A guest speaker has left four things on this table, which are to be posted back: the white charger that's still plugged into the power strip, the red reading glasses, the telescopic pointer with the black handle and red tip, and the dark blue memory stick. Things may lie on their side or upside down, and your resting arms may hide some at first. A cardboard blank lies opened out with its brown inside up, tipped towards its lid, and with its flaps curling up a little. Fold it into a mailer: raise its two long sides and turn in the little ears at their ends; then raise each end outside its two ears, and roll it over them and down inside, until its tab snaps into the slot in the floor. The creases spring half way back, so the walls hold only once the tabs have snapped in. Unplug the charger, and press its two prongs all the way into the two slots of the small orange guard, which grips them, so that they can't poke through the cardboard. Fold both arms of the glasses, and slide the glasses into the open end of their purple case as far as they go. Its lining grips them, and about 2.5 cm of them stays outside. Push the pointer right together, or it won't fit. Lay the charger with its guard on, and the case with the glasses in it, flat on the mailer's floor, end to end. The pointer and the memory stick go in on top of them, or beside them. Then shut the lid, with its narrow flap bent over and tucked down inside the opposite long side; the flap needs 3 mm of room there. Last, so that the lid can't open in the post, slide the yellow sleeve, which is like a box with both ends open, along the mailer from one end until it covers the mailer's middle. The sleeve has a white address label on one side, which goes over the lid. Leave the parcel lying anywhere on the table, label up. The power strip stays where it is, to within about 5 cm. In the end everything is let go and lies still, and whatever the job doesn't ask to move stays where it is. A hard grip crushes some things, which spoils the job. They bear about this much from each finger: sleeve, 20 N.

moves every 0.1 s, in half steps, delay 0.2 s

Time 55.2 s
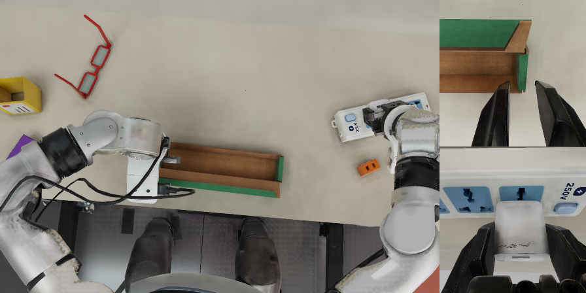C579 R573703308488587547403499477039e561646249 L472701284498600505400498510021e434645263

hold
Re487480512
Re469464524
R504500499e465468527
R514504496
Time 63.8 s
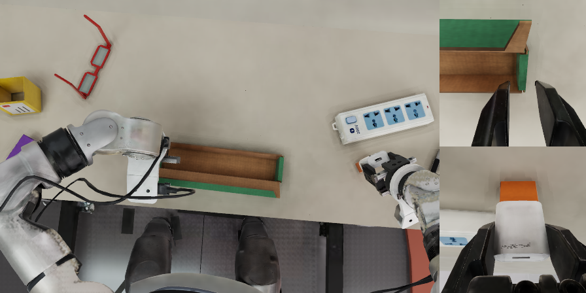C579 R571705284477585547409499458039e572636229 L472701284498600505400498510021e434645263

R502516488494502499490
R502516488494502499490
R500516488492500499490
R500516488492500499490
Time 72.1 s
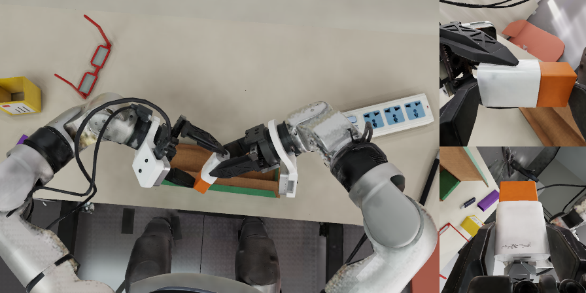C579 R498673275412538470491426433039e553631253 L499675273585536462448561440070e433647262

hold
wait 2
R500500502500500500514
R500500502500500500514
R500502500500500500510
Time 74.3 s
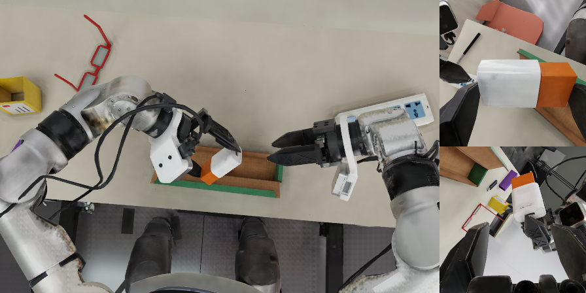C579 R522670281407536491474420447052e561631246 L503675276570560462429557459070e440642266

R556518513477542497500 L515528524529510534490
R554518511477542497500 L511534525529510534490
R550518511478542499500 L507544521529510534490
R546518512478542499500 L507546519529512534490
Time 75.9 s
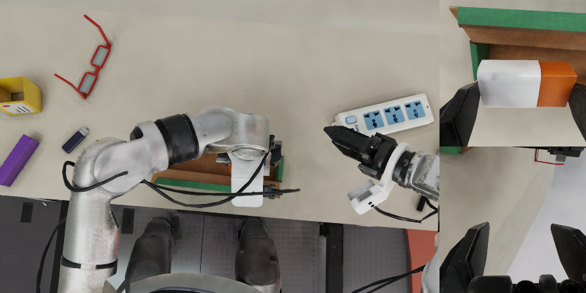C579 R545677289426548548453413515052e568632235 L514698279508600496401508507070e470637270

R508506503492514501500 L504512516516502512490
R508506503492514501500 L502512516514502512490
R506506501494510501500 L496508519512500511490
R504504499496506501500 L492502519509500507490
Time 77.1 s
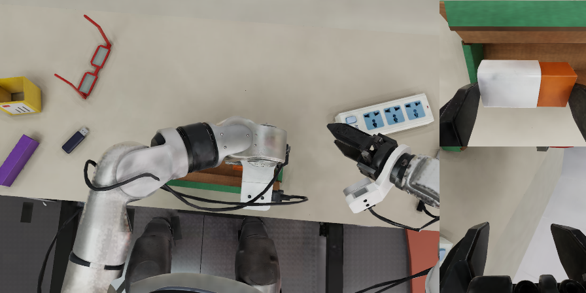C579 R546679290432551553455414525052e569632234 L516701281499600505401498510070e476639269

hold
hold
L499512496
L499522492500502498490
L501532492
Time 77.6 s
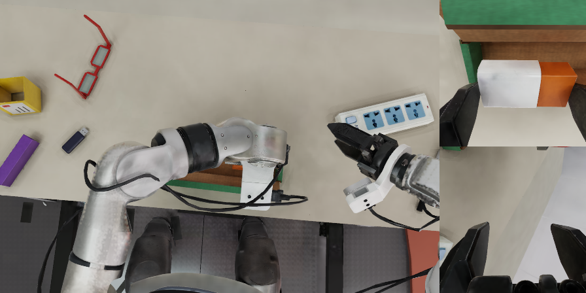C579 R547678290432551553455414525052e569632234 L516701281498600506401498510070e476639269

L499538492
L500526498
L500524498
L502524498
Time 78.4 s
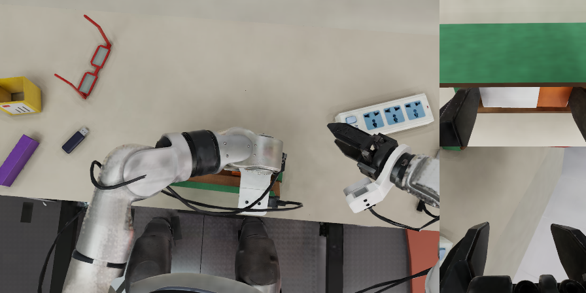C579 R547679290432551553455414525052e569632234 L515709280499600506401499512070e476643269

L499520496
L499522496
L499516496
L500510498
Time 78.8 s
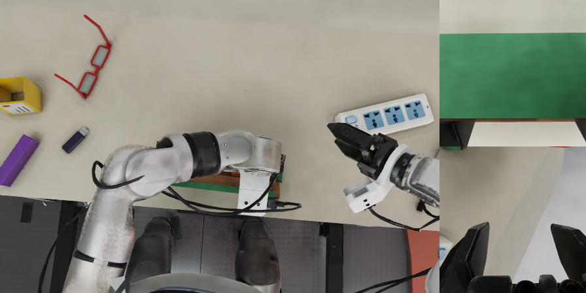C579 R547679290432551553455414525052e569632234 L515711280499600506401499511070e477644269

L500506498
L500504498
L501504496
L501504496
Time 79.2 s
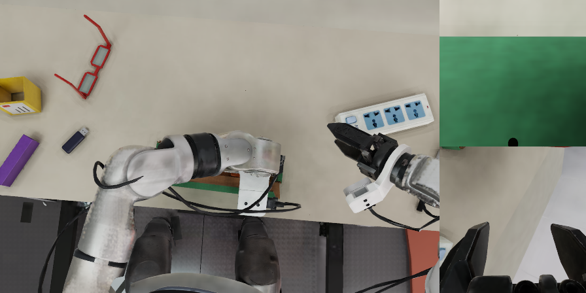C579 R547679290432551553455414525052e569632234 L515712280499600506401499511070e477645269

hold
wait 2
L500502500500500498514
L500502500500500498505
hold
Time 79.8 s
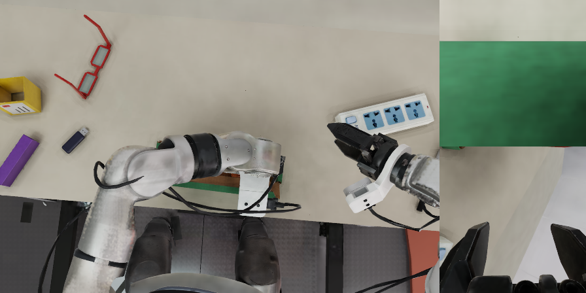C579 R547679290432551553455414525052e569632234 L515713279499600506401499511071e477645269

hold
hold
hold
hold
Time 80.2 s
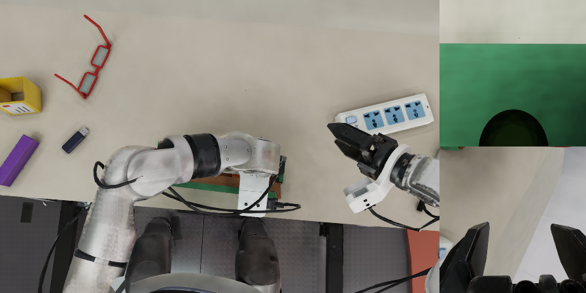C579 R547679290432551553455414525052e569632234 L516713279500600506401500511075e477645269

L500464500
L500430500
L476426501498506500500
L453444498494514501500
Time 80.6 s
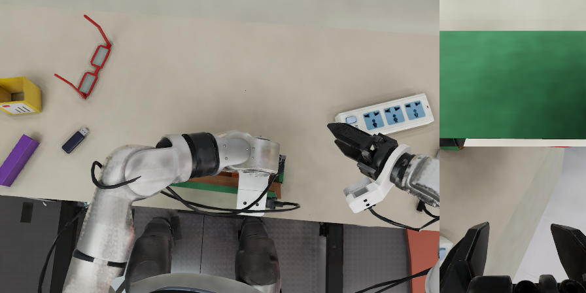C579 R547679290432551553455414525052e569632234 L515710280500600507401499511075e475643269

L437460500494518501500
L434474501496522503500
L428486504498524502500
L426494506498524502500
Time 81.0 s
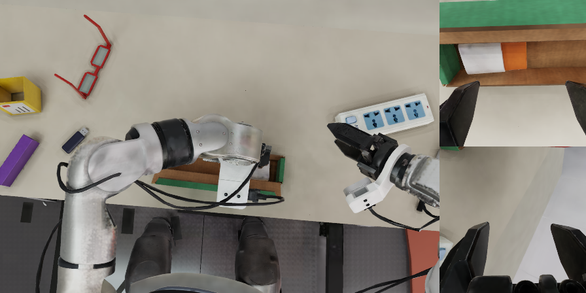C579 R547679290432551553455414525052e569632234 L506700282500600505401500516075e466636270

L424496506498522502490
L422498508498522502490
L422502508496522503495e444508491
L422504506496522503492e448512491
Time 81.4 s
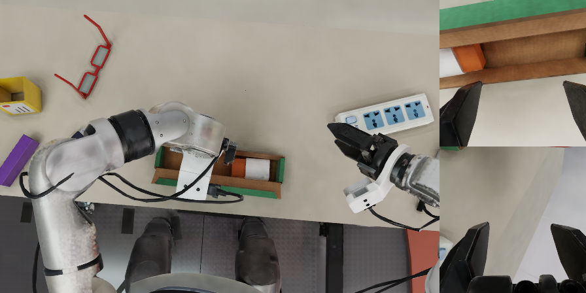C579 R547679290432551553455414525052e569632234 L492698284501600505404499527068e455634269

L425500510498522502493
L425496514500522502500
L423498512498522502492
L421500513498522502492
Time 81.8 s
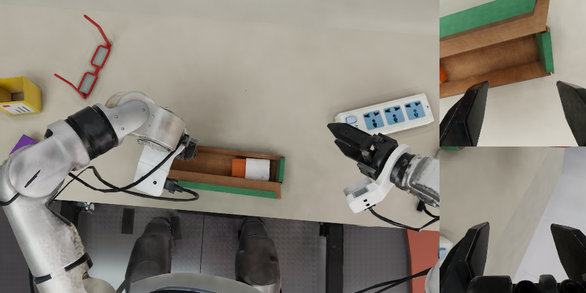C579 R547679290432551553455414525052e569632234 L478698286500600503407499537059e446635267

L423498514498520502500
L421498515498520502493
L420498517498520502493
L420498517498520502500
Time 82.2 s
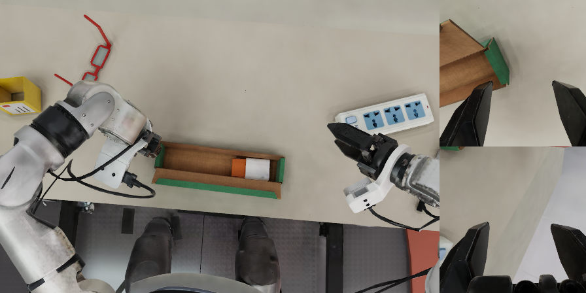C579 R547679290432551553455414525052e569632234 L464699288500600501412499548050e439636264

L418496521501520504500
L416496523503518504500
L420498521503518506500
L446500515503514506500
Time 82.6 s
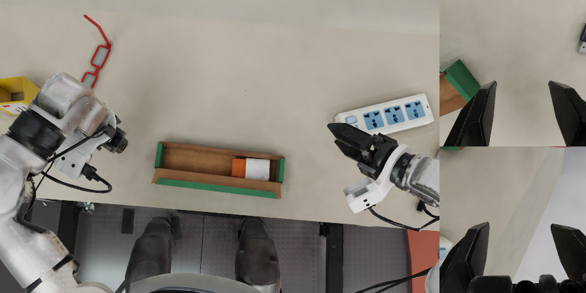C579 R547679290432551553455414525052e569632234 L450699291501600499418502557045e434639262

L455508510501514506500e497482492
L463514507501512504500e499484494
L460518505498510502500
L464520503496506503500
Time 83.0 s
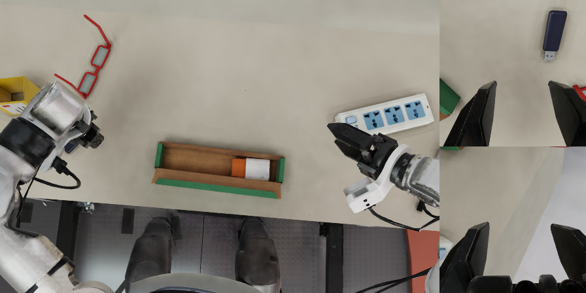C579 R547679290432551553455414525052e569632234 L441699293500600500423500564045e432638259

L471512506
L474508505501504504500
L478508505
L478508505501504504500
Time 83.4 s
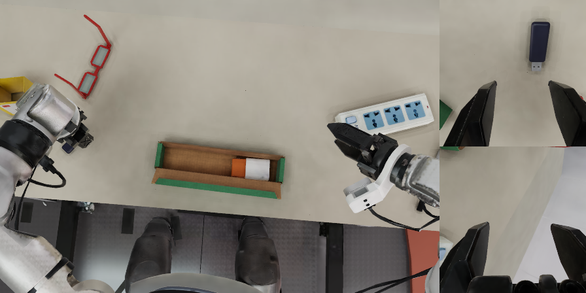C579 R547679290432551553455414525052e569632234 L436702294500600499426501567045e431637259

L478508505
L478506505500504502500
L486504504
L490502503
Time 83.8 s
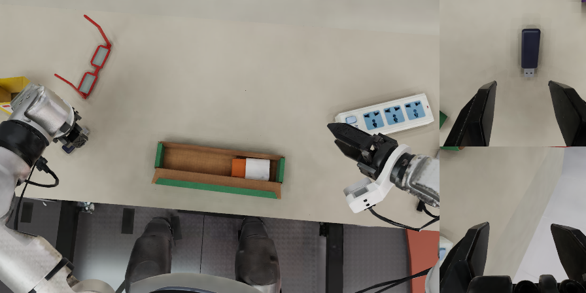C579 R547679290432551553455414525052e569632234 L433703294500600499427500568045e431636259

L494500503
L496498503
L494498503
L494500503
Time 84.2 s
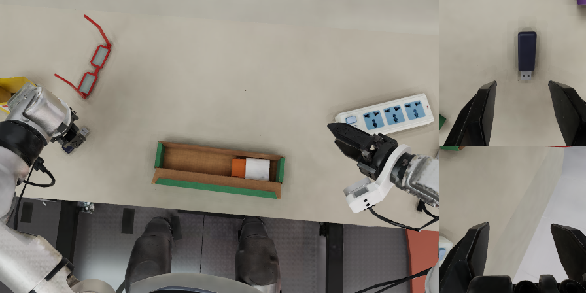C579 R547679290432551553455414525052e569632234 L432703294500600499428501569045e432636259

L494500503
hold
hold
hold
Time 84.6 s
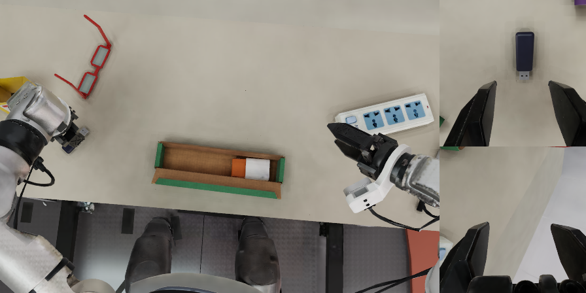C579 R547679290432551553455414525052e569632234 L432703295499600499428500569045e432636259

hold
L498518502
L497532504500498502500
L497538504
L503524504501494496500
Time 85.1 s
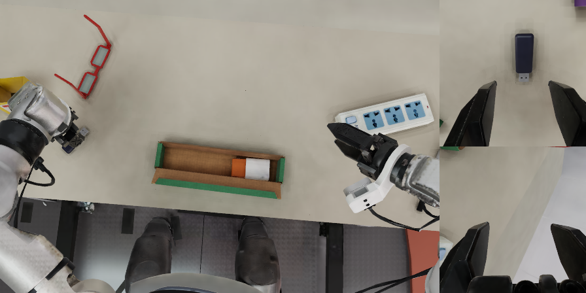C579 R547679290432551553455414525052e569632234 L431705295498600498428500569045e432637259

L504520501501494496500
L504520501e513496510
L506522499e516494512
L502522498
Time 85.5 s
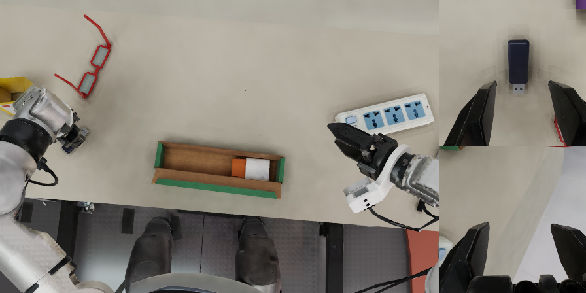C579 R547679290432551553455414525052e569632234 L430709295497600499427498569045e433639261

L495522493498494498500
L499520496500494498500
L499520496
L501514496
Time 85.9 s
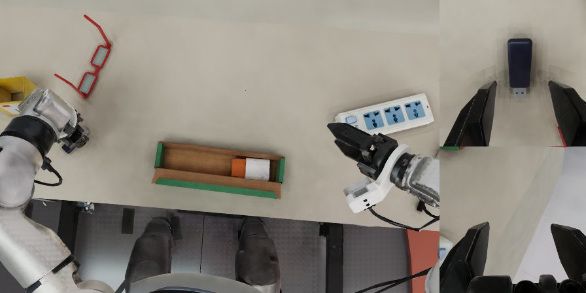C579 R547679290432551553455414525052e569632234 L431712296497600500427498569045e435639262

L502506498
L504502497
L504502497
L504502497498496498464
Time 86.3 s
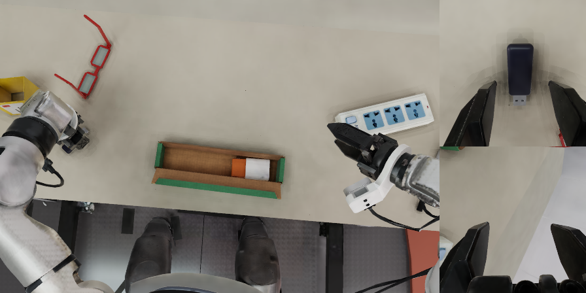C579 R547679290432551553455414525052e569632234 L430714296497600500427498568045e435640263

L504502497498496498464
L502502498500498498478
L499502496500498498490
L502502498500500498490
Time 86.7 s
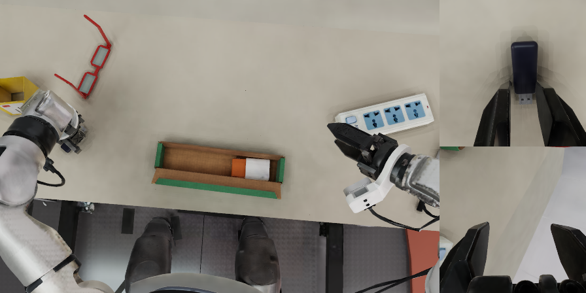C579 R547679290432551553455414525052e569632234 L431714296497600499426498567019e435640263

L502502498498500500490
hold
hold
hold
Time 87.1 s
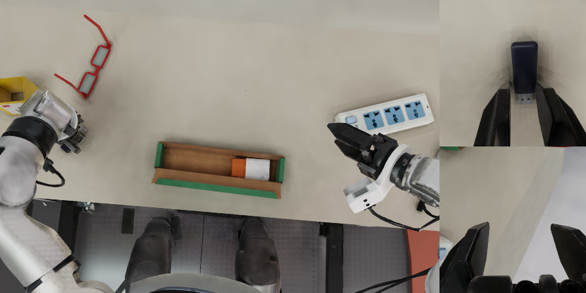C579 R547679290432551553455414525052e569632234 L430714296497600500426498567019e435640263

hold
L500474498
L500446498
L529430494
L555434487
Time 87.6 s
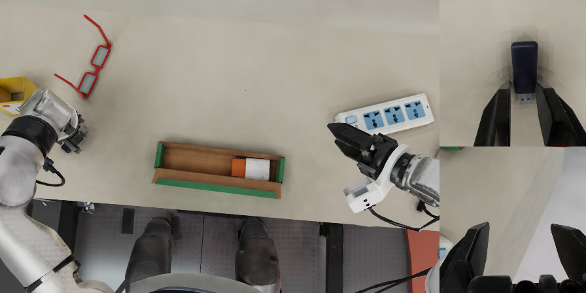C579 R547679290432551553455414525052e569632234 L431712296499600499425500566019e435639262

L576458482498510502490
L584478483498520500490
L585488485500528500490
L557490492502520500490
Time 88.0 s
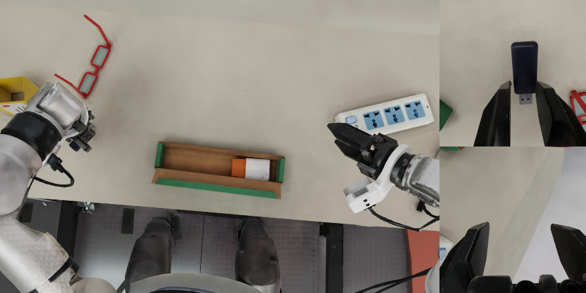C579 R547679290432551553455414525052e569632234 L440702294498600499427499569019e436632261

L558488494504520499490
L568488495504522499490
L584486491504528499490
L558488494502520500490
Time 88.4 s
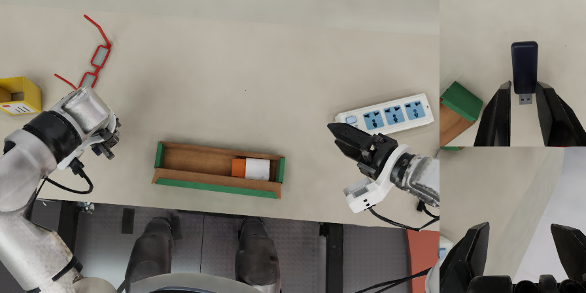C579 R547679290432551553455414525052e569632234 L452702292498600498437500578019e440631263

L558486494502520500490
L568486495504522499490
L584484493504528497490
L556486497504518497490
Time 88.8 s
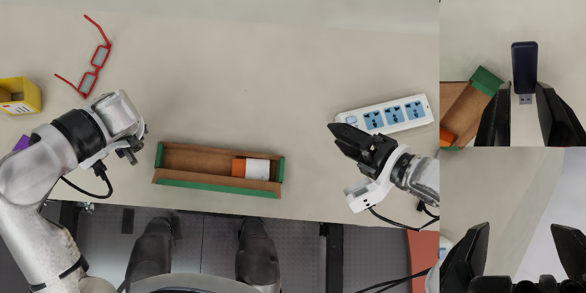C579 R547679290432551553455414525052e569632234 L461701290497600498446500584019e445630265

L556486497504518497490
L566486497506522499490
L584484495506528499490
L557484500506518497490
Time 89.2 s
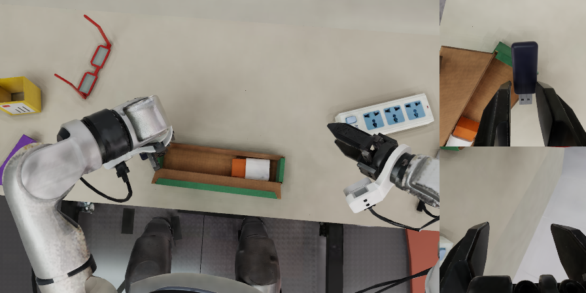C579 R547679290432551553455414525052e569632234 L472700288498600498458501591019e451629267

L557484500504516497490
L568484497504520497490
L582482497506526497490
L555482503506518497490
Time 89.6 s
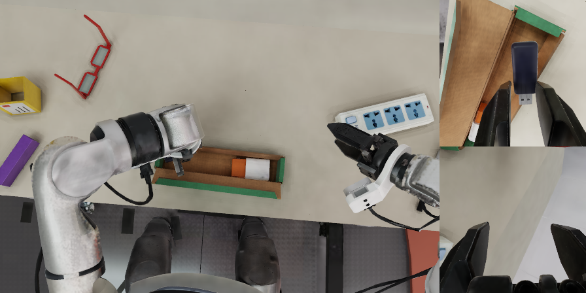C579 R547679290432551553455414525052e569632234 L486699286497600498473501596019e461629268

L555484507506518497490
L567484503506522497490
L577482502508524497490
L554482509508516497490
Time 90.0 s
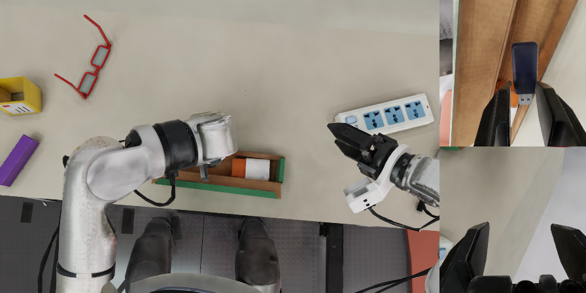C579 R547679290432551553455414525052e569632234 L498699283498600497487503599019e471629267

L546482510508514497490
L542484509508514497490
L542486509508512499490
L534486510506510499490
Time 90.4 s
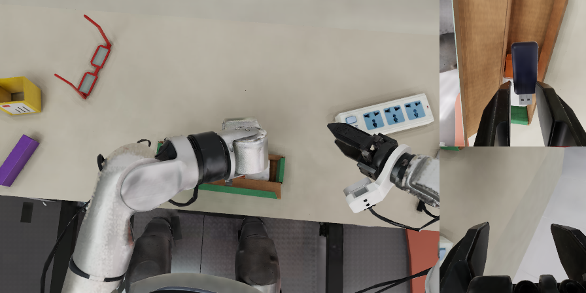C579 R547679290432551553455414525052e569632234 L508698282498600498499502600019e480630265

L526486513506508499490
L518486516508506499490
L516488514508504499490
L516488514508504499490
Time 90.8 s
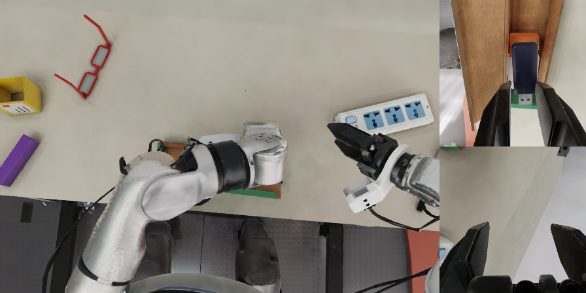C579 R547679290432551553455414525052e569632234 L514697281499600497506503600019e485631262

L516488514508504499490
L514488514508504499490
L508488515508502501490e514490486
L502488516508502501490e509488489
